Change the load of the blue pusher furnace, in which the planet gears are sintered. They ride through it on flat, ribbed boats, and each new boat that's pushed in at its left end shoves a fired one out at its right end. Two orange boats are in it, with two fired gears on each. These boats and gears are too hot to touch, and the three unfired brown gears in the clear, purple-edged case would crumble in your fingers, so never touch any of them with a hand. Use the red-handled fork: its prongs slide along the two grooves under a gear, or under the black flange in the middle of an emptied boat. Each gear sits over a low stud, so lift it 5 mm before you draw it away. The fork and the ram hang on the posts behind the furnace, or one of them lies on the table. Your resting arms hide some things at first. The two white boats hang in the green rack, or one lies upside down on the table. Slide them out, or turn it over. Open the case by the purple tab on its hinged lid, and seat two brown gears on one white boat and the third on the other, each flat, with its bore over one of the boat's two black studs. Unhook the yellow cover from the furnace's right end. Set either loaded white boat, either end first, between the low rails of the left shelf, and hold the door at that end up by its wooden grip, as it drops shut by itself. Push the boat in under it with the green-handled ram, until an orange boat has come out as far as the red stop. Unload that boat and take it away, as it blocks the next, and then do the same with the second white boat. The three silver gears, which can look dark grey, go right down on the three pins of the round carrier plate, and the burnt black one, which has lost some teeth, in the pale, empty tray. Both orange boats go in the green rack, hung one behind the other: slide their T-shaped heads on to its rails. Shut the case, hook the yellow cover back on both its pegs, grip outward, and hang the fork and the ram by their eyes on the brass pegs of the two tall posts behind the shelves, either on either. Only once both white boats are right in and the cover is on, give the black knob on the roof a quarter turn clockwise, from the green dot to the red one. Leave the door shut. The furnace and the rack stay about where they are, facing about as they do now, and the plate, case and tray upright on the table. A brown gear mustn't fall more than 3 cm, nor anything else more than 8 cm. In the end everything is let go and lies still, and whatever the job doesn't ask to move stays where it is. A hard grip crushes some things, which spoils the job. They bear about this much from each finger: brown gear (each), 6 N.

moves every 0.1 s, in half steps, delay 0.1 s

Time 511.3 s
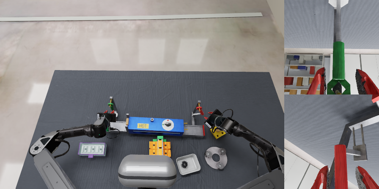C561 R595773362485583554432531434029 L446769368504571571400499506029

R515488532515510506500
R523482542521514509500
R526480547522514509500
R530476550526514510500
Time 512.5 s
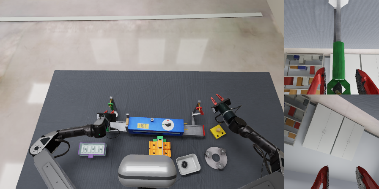C561 R605755386476537590414535463029 L446769368504571571400499506029

R504502493512482511500
R502518482504478507500
R498530473497476503500
R502544466490476500500
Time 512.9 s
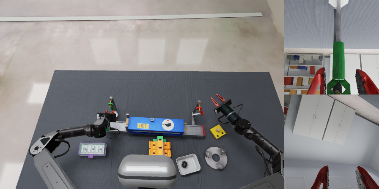C561 R604756383458528586419531450029 L446769368504571571400499506029

R506558458484476498500
R511570451477478495500
R518578447474480490500
R526584442470484489500
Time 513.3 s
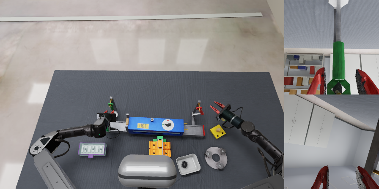C561 R604766375446538575428525435029 L446769368504571571400499506029

R534588440466488488500
R541588438464490486500
R549584438465494484500
R553578440465496482500
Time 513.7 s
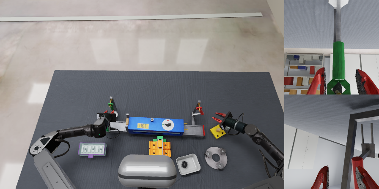C561 R610783363444559558436513424029 L446769368504571571400499506029

R552568442467500482500
R549558448471502485500
R546550453476502486500
R542540462480502489500
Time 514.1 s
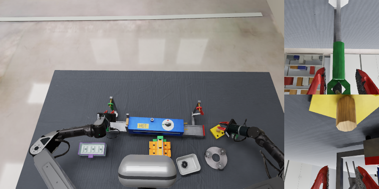C561 R620797351452577541438503422029 L446769368504571571400499506029

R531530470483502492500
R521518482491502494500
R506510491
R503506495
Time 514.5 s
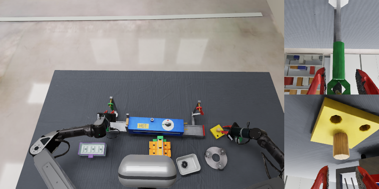C561 R625800347455582536437500422029 L446769368504571571400499506029

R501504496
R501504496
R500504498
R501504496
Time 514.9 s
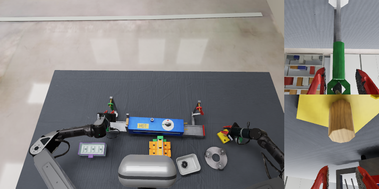C561 R625801347455582536437500422029 L446769368504571571400499506029

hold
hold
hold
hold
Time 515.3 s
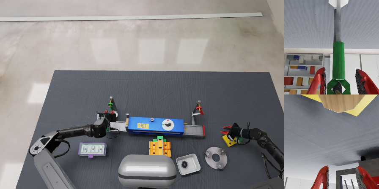C561 R625801347455582536437500422029 L446769368504571571400499506029

R539498474495504495500
R610494425486512482500
R637490406483514478500
R589488443491510486500
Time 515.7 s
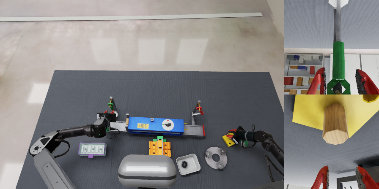C561 R640801335465588531434499425029 L446769368504571571400499506029

R528494486499504496500
R493500504
R490500506
R495498505
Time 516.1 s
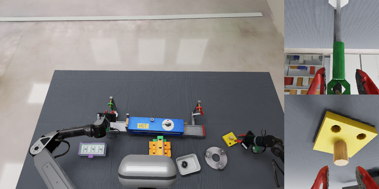C561 R645800333468590530432500427029 L446769368504571571400499506029

R495498505
R497500503
hold
hold
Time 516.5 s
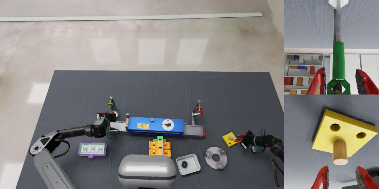C561 R644800333467590530432500427029 L446769368504571571400499506029

hold
hold
R493510504500500502513
R488518509500500502513
R488518509500498500507
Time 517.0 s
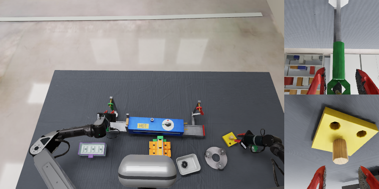C561 R643801334467589531432500427041 L446769368504571571400499506029

R488522507
R490524510
R492518506
R494518507
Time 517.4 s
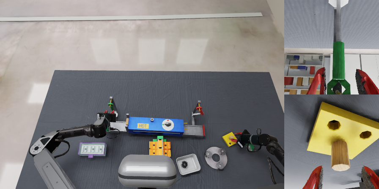C561 R640805336466589530433499426042 L446769368504571571400499506029

R497520505
R495524505
R492524506
R495516505
